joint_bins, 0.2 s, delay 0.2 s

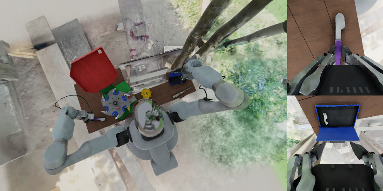R joints -53 -57 -2 124 -37 34 -4, 326 -438 541, 25 -4 -97, 17 99 0, 79. L joints 62 35 2 -109 -31 -24 62, 210 441 450, -25 -20 -95, -92 34 18, 19. Camera 51 23 1626, 17 -7 -98, -37 -93 0

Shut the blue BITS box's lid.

119 124 125 129 126 120 136 206 129 127 127 130 127 127 130 100
